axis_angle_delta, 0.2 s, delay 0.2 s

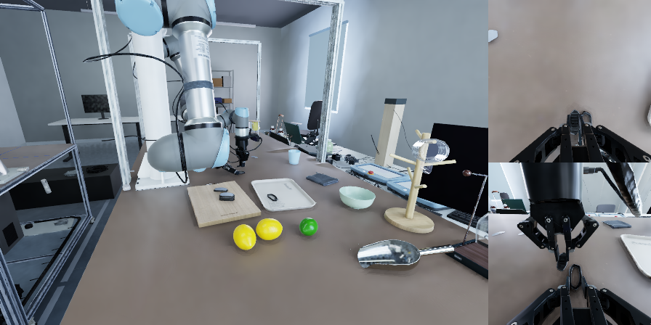R 383 -65 16, 81 12 -57, 14 -99 -1, 29. L 432 -28 44, 0 0 -100, 16 -99 0, 21. Camera 49 -1247 464, 29 91 -31, 95 -31 0

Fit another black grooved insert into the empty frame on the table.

right position: 0.0 0.0 0.0; rotation: -0.60 0.65 0.46 0.2; gripper: 0.0
left position: -1.2 -2.2 -0.8; gripper: 0.0
